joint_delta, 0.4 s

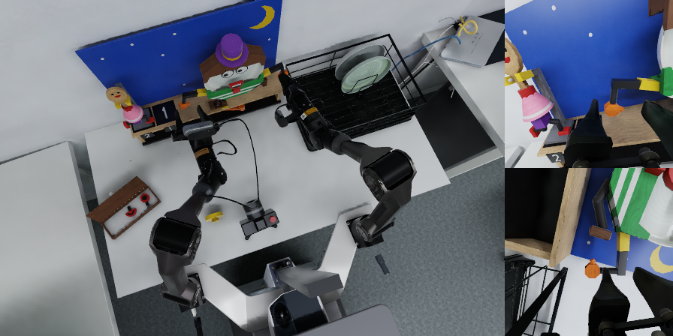R joints 13 103 -51 4 -46 -109, 498 -185 218, 98 18 -6, 1 29 96, 36. L joints -35 111 -59 -46 -60 46, 486 124 221, 100 6 3, 7 -95 -31, 64. Camera 23 72 1080, 26 -8 -96, -32 -95 0

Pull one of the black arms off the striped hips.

R505498493499491505499 L500500500500500500501
